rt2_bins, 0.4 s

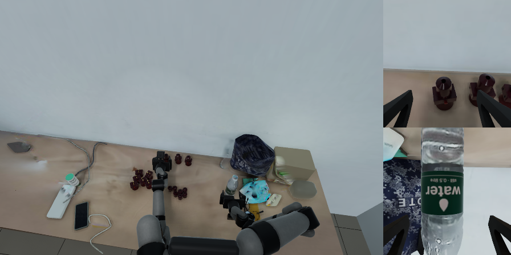R 386 -186 129, 90 -2 -43, 3 100 0, 89. L 593 224 143, 93 -4 -35, -5 -100 0, 71. Camera -123 33 1240, 67 2 -74, 4 -100 1

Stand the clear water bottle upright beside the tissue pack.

0 98 129 154 129 129 127 1 128 128 128 128 128 128 50
